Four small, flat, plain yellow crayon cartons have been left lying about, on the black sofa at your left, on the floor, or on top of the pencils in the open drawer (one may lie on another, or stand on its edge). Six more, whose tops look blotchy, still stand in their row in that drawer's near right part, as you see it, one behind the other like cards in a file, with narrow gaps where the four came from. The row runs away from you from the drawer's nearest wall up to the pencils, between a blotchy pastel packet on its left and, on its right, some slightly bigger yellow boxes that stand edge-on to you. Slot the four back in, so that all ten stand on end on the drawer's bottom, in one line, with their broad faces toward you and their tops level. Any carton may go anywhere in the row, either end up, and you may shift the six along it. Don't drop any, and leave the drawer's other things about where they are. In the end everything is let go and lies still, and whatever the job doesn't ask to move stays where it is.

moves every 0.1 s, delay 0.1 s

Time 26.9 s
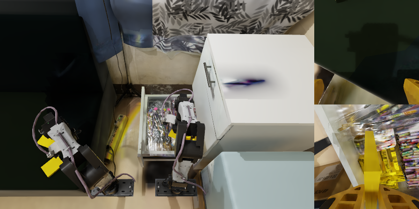C558 R543735348499599489527510596012 L409719315494600496441500581089

R529506495503486491490 L468496470487488511500
R529508494503486491490 L466496470488489511500
R529510496504486491490 L465495470488490510500
R529511495503486491490 L463494469488490511500
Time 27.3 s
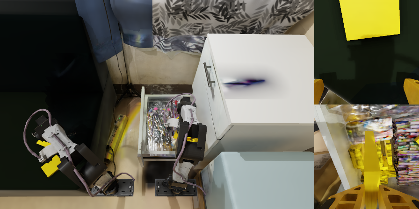C558 R550739348506600495513504599012 L399718307487598486433502574089

R522506494501490493490 L473495477490493508500
R518508495501493494490 L477497479492496506500
R516510498502495495490 L479498481493497505500
R516512496501497495490 L479499481494498504500
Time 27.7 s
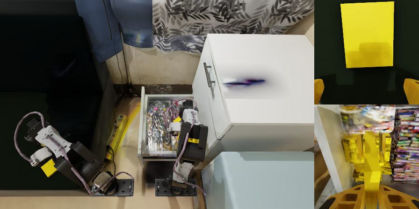C558 R554744347511599498503502600012 L392717303483597481428501569089

R514511495500498496490 L482499483494499503500
R513510495499499496490 L484499484494499503500
R512510495499499497490 L486499486494499503500
R511511495499499497490 L486499486494499503500
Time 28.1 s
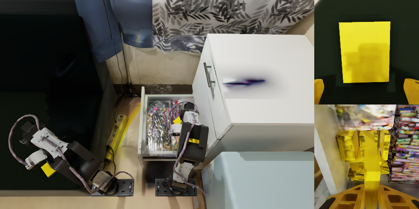C558 R556746348513599501500499600012 L389718300481596480427501569089

R511512494498500497490 L486499487494499502500
R510513493497500497490 L487499486494499502500
R510512493497500498490 L488499487495499502500
R509509493497501498490 L491499488495499502500
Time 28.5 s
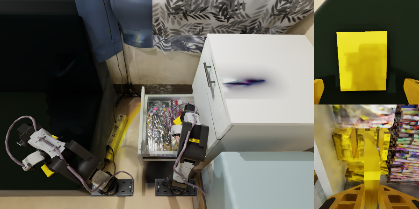C558 R558749348514599502498499600012 L386718299481596479427501568089

R508506494498501498490 L493498490495499502500
R507505495498502498490 L494498491495499502500
R507505495498502498490 L494498491495499502500
R507504495498502498490 L495499491495499502500
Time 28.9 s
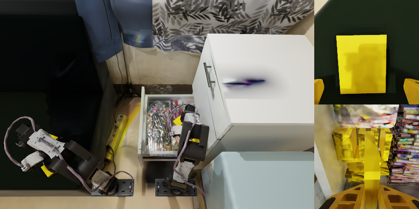C558 R558749347514599501498499600012 L386718298481596479427501568089

R506504496498502498490 L495499491495499502500
R503502497 L496499493496499502500
R502501499 L497499495497500501500
L498499497
